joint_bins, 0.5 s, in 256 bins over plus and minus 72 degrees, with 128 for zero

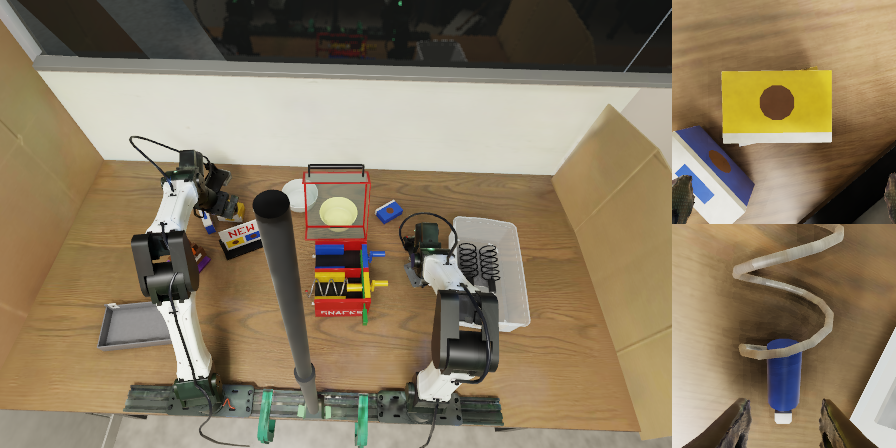R joints -1 94 53 -28 12 -26, 348 -295 51, 32 -22 -92, 33 -89 33, 35. L joints 9 125 109 -51 10 22, 510 311 105, 38 -11 -92, -24 -97 1, 92. Camera -112 -36 1008, 54 0 -84, 3 -100 2

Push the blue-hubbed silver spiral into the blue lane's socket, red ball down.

127 131 127 132 128 128 94 128 128 128 128 128 128 255
